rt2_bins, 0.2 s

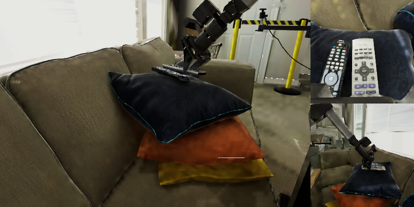R 561 44 -82, 67 -7 -74, -29 -94 -18, 47. Camera 255 779 112, 49 -78 -40, -84 -54 1

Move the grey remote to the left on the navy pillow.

0 128 128 129 128 127 128 247
